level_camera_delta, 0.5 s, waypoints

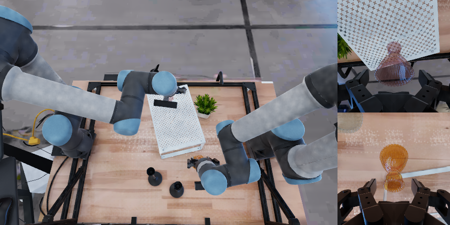R 133 936 193, -1 89 45, -100 0 -3, 61. L -6 795 480, 5 89 45, -99 -1 14, 85. Camera 1031, -1 91 42, 100 1 0

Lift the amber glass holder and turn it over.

R500502504500501500445 L490470450460486486501
